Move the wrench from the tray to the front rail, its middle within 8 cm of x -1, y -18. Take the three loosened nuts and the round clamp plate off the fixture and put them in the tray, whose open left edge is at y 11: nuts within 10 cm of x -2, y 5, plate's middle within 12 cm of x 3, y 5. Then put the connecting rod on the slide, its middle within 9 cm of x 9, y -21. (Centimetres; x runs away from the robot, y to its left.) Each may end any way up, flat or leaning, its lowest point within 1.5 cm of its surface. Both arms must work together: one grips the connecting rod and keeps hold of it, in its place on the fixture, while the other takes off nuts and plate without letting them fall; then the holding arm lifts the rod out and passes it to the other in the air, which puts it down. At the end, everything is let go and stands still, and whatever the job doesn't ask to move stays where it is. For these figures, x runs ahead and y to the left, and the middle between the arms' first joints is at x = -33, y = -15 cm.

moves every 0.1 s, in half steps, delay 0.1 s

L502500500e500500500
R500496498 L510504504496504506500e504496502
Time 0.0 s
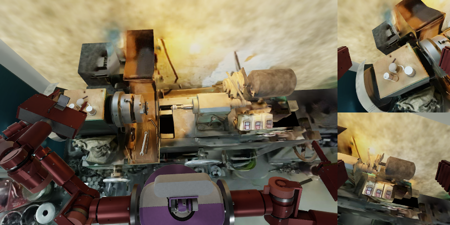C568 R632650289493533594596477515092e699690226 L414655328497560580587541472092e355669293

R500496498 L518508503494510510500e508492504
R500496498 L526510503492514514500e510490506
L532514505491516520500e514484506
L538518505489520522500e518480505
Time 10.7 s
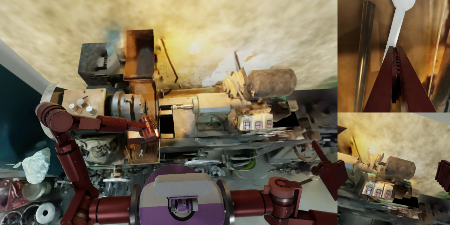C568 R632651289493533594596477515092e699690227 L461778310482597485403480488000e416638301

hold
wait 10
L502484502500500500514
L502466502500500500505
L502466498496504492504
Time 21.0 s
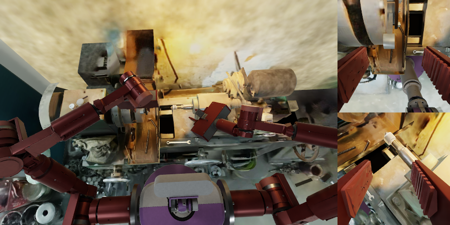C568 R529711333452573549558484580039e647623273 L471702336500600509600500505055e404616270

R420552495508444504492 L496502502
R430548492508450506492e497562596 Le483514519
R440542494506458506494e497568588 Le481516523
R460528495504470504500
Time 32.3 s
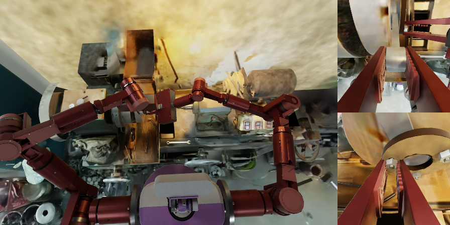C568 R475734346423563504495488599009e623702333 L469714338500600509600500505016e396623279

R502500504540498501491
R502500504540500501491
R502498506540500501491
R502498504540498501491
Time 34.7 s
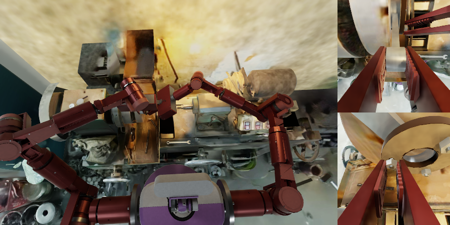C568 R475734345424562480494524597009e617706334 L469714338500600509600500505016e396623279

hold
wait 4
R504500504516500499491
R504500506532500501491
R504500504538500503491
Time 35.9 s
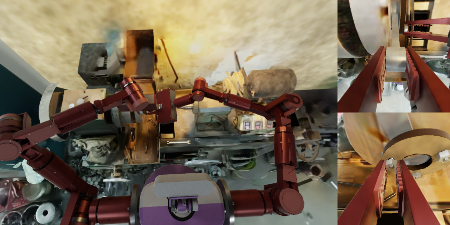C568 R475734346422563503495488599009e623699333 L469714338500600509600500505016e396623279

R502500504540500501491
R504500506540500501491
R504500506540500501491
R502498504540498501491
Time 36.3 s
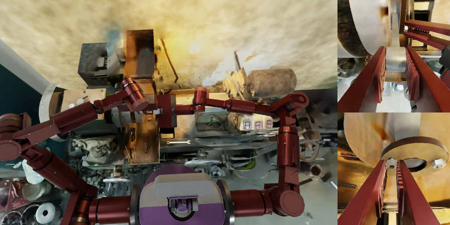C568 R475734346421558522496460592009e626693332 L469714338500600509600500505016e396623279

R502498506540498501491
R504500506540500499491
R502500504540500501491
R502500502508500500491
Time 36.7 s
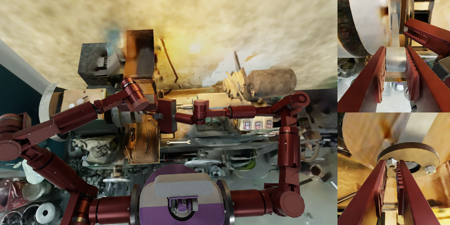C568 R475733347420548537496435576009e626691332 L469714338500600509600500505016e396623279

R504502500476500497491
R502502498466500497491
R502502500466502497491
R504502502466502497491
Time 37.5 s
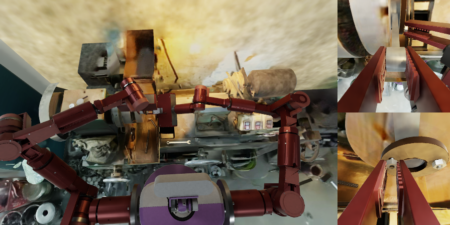C568 R475734346422560515494469595009e626692332 L469714338500600509600500505016e396623279

hold
R504502502
R504502502
R502502502
R502502502
R504502502
R504502502
R504502502500500498514
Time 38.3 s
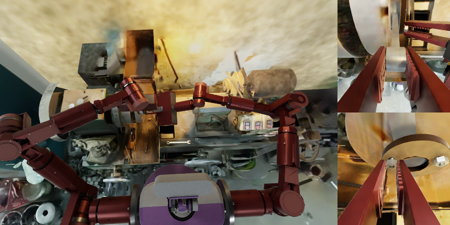C568 R475734346422561512494475597009e625694332 L469714338500600509600500505016e396623279

R504502502500500498508
R508490496
R510476486
R500490492
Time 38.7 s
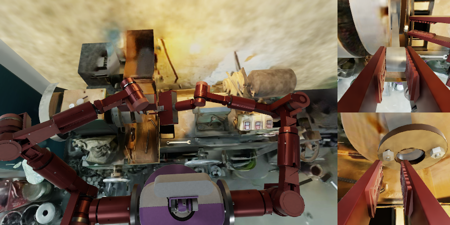C568 R477733347423563513495475597017e626693332 L469714338500600509600500505016e396623279

R490506502
R488508502
R490508500
R496504500
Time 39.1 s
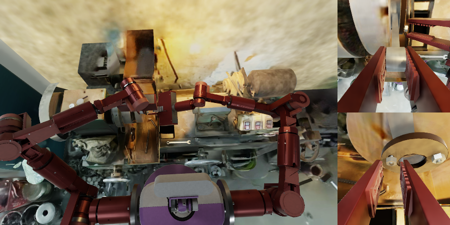C568 R476733346423563512495475597017e625692332 L469714338500600509600500505016e396623279

hold
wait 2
R496500500
R492502500
R494502500
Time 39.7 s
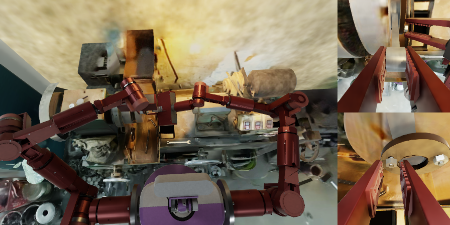C568 R475734346423563512495475597017e625693332 L469714338500600509600500505016e396623279

R496502500
R498502500500500500483
R500502500500500500483
R500500500500500500491
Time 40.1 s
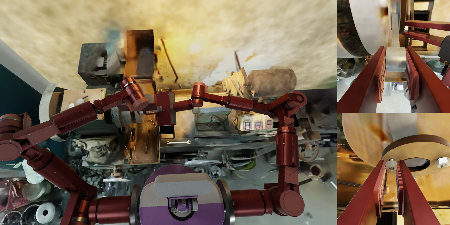C568 R474734346423563512495475597009e624693332 L469714338500600509600500505016e396623279

R500500500500500500491
R500500500500500500491
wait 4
R502500502506500502491
R502500504512500502491
R504500504512500500491
R504500504512500500491
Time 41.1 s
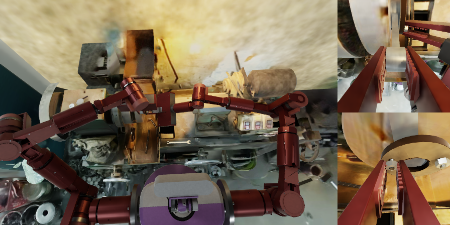C568 R474734346422561515496471596009e625692332 L469714338500600509600500505016e396623279

R504500504514498500491
R502500504512498500491
R502500504516500499491
R504500506520500501491
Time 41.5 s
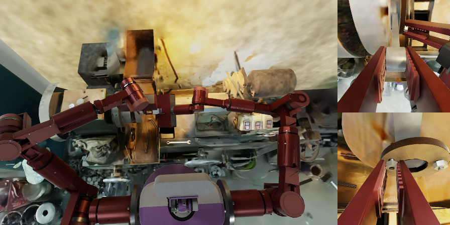C568 R474734346422559520496463593009e625690332 L469714338500600509600500505016e396623279

R504500506522498501491
R504500504516498499491
R504500504522500499491
R502500506532500501491
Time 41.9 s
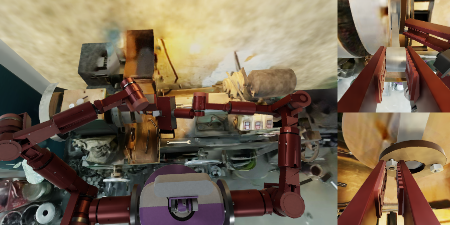C568 R474734347421555528496450586009e626689332 L469714338500600509600500505016e396623279

R502500504536500501491
R502500504536500501491
R502500502520500499491
hold
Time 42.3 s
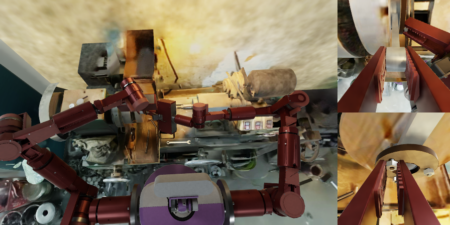C568 R474734347420546539497432573009e625689332 L469714338500600509600500505016e396623279

R502500504
R502500504
R502502502
R502502502
R504500504
R504500504
hold
R500500500484500499491
R500500498468500497491
R502500500462502497491
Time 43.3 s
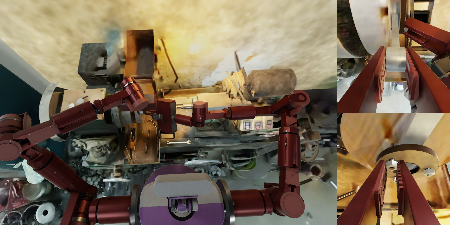C568 R474734347421549536495436577009e625688332 L469714338500600509600500505016e396623279

R502502498460502497491
R502502498460500497491
R502502498460500499491
R502502496460502499491
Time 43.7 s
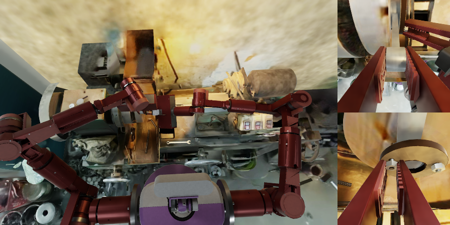C568 R474734346422559520494460592009e625688332 L469714338500600509600500505016e396623279

R502502496460502497491
R502502498460502497491
R502502496460502497491
R502500496460500497491
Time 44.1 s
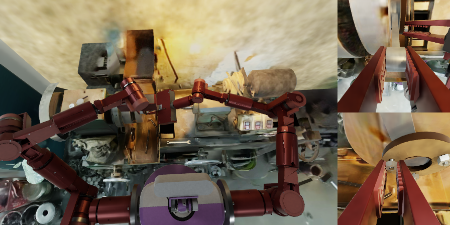C568 R474734346423564503494489599009e623695333 L469714338500600509600500505016e396623279

R502500496460500499491
R502500498460502499491
R504502500460502497491
R502502500494500498491
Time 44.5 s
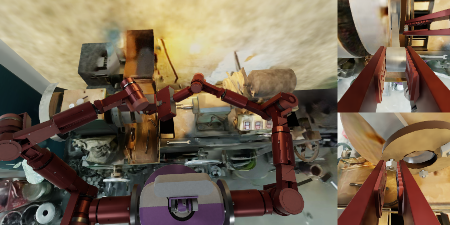C568 R474734345424563484494518598009e620700333 L469714338500600509600500505016e396623279

R502500504528500501491
R504500506540500501491
R502500504540498501491
R502500504540498501491
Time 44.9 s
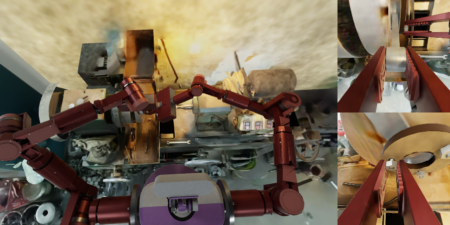C568 R474734346423564494495503600009e622698333 L469714338500600509600500505016e396623279

R504502504540498501491
R504500504540498503491
R502500504540500503491
R502500504540500501491
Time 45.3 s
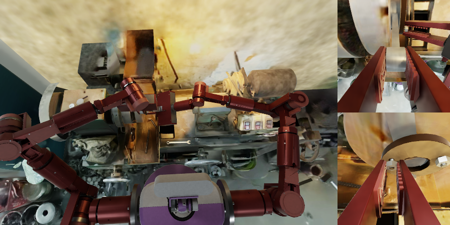C568 R474734346422561513495474596009e625691332 L469714338500600509600500505016e396623279

R502498506540500499491
R502498506540500501491
R502498506540498501491
R502498506540498501491
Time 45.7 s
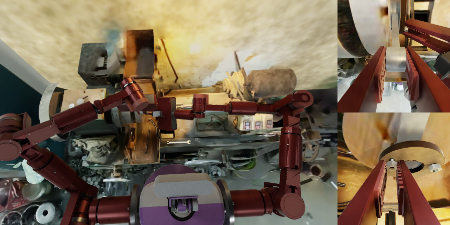C568 R474734347421554530496447585009e625685331 L469714338500600509600500505016e396623279

R502500504540500501491
R502502502506500498491
R502502500472500497491
R502500498462502497491
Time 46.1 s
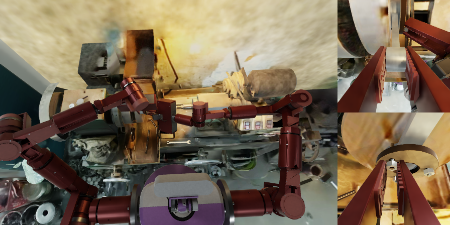C568 R475733347421549536495436577009e625685331 L469714338500600509600500505016e396623279

R502502498460502497491
R504502500460502499491
R504502498460502499491
R502502500460502497491
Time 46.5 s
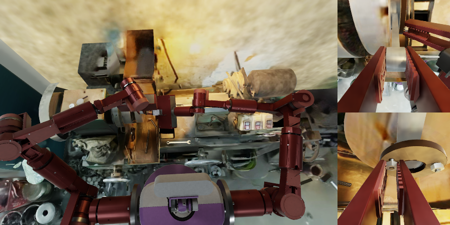C568 R475734346422559521494460591009e625685331 L469714338500600509600500505016e396623279

R502502498460502497491
R502502496460500499491
R504502498460500497491
R504502498460502497491
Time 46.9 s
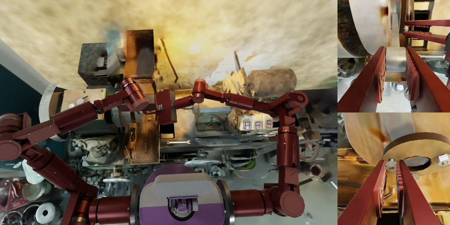C568 R475734346423563502494488599009e624692332 L469714338500600509600500505016e396623279

R502502498460502497491
R502502498460500497491
R502502498460500497491
R502502498478502499491
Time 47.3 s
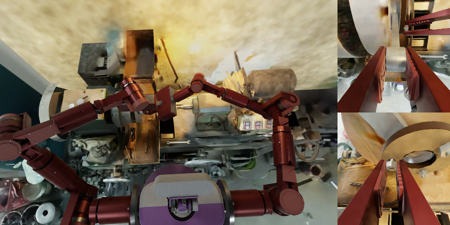C568 R475734345424563483494519598009e620699333 L469714338500600509600500505016e396623279

hold
R504502502
R504502502
hold
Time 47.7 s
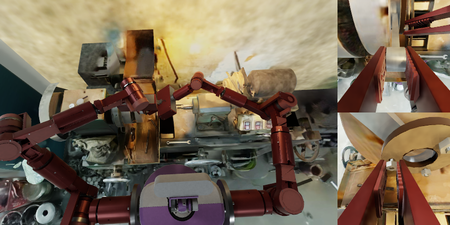C568 R475734345424562480494524597009e619700334 L469714338500600509600500505016e396623279

R502502502516500499491
R504500504532500501491
R504500504538498501491
R504502504540498501491
R504502504540500501491
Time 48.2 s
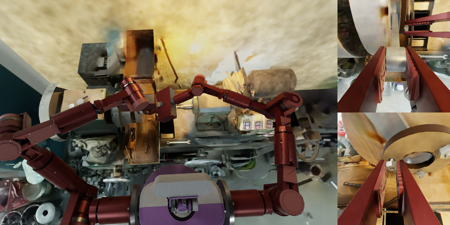C568 R475734346423563494495503600009e622696333 L469714338500600509600500505016e396623279

R504500504540500501491
R504500506540498501491
R502500504540498501491
R502500504540498501491
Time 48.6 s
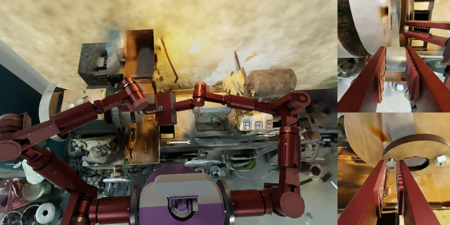C568 R475734346422561513496474597009e625688332 L469714338500600509600500505016e396623279

R504500506540500501491
R504498506542500501491
R502498506542498499491
R502500504540498499491
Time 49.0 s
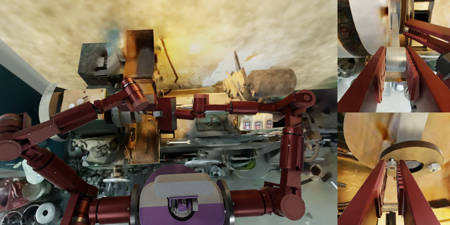C568 R475733346421553530496447585009e626682330 L469714338500600509600500505016e396623279

R504500506540500501491
R502500502506500500491
R502502500472500497491
R504502500462502497491
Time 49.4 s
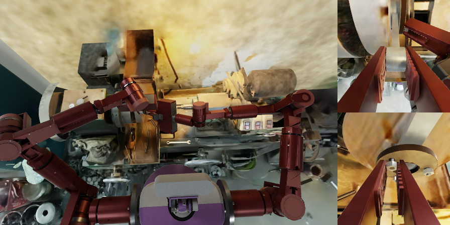C568 R475733347420549536495436577009e625681331 L469714338500600509600500505016e396623279

R504502498460502497491
R504504500460502497491
R504504500460502497491
R504504500460502497491
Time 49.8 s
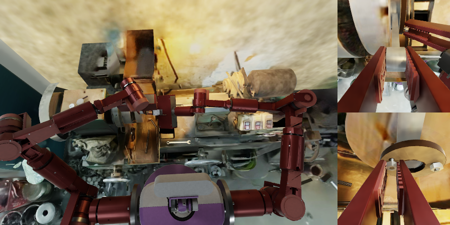C568 R475733346422559520494460592009e625681330 L469714338500600509600500505016e396623279

R504504498460502497491
R504504496460502497491
R504504498460502497491
R502502498460502497491
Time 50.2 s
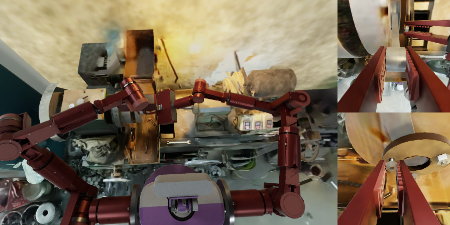C568 R475734346423563503494488599009e624689332 L469714338500600509600500505016e396623279

R504502496460500497491
R504502496460500497491
R504502498460500497491
R504504500494500500491
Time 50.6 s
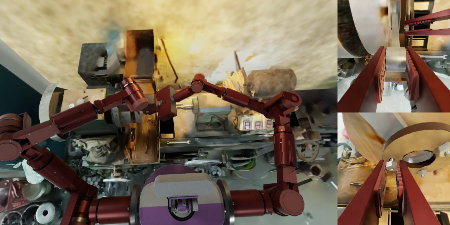C568 R475733345424563484494518598009e621696333 L469714338500600509600500505016e396623279

R504502504528500501491
R504502504538500501491
R504502504540500501491
R506502504540498501491
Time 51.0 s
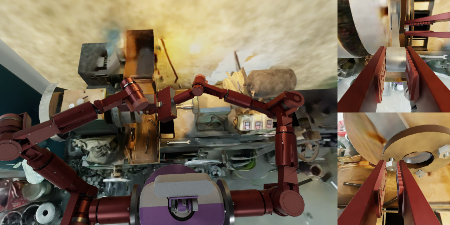C568 R475733346423563494495503600009e623693333 L469714338500600509600500505016e396623279

R504502504540498501491
R504502504540500501491
R504500504540500501491
R504500506540498501491
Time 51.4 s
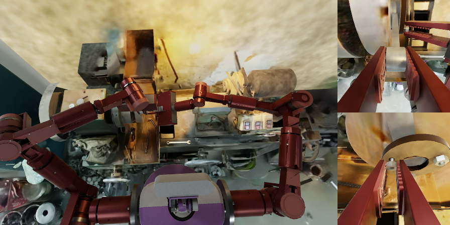C568 R475733346422561513496474596009e626685331 L469714338500600509600500505016e396623279

R504500506540498499491
R504500506540500499491
R504500506540500501491
R504500506540500501491
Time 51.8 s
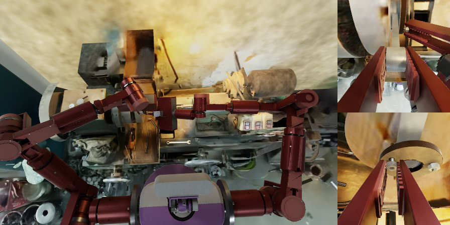C568 R475733346421553529496447585009e626678330 L469714338500600509600500505016e396623279

R504502506540500501491
R502502504524500499491
R502504504506500498491
R504502504
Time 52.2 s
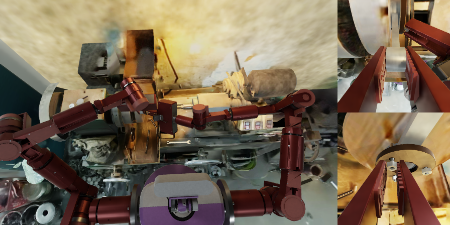C568 R475733347420545540496431572009e625679330 L469714338500600509600500505016e396623279

R504502504
R504504506
R504502506
R504502504
R504502504
R502500504484500499491
R502500502468500497491
R504502500462502497491
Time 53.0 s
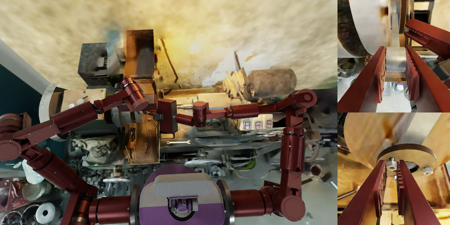C568 R475733347420549535495436577009e625678330 L469714338500600509600500505016e396623279

R504504498460502497491
R504502500460502497491
R504504500460504497491
R504506500460504497491
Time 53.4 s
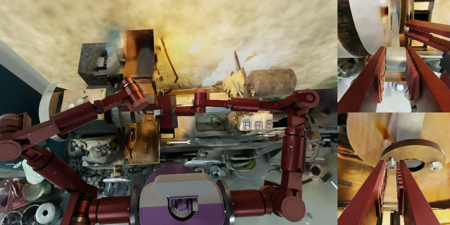C568 R475733346421558520494460591009e626677329 L469714338500600509600500505016e396623279

R504504498460502497491
R504504498460500497491
R504504496458500497491
R504504496458502497491
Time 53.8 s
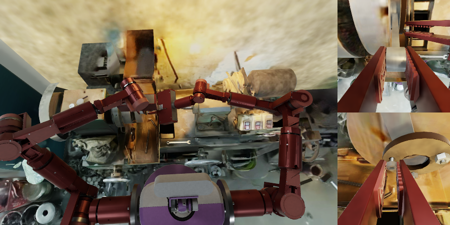C568 R475733346422563502494489599009e625686331 L469714338500600509600500505016e396623279

R504504496460502497491
R504504496460500497491
R504504498460500497491
R504504502494500498491
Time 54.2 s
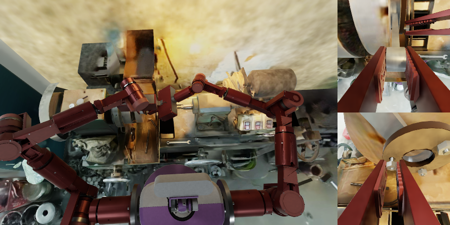C568 R475733346423562484494519598009e622693333 L469714338500600509600500505016e396623279

R504502504528500499491
R506502504540500501491
R506502504540500501491
R504502504538498501491
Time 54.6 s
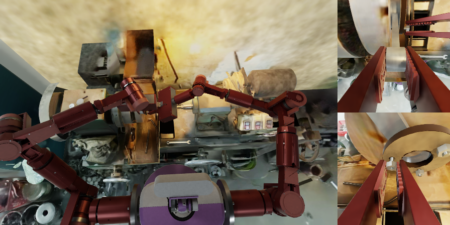C568 R475733346423563495495502600009e623690332 L469714338500600509600500505016e396623279

R504502504540498501491
R504502504540500501491
R504502504540500501491
R504500506540500501491
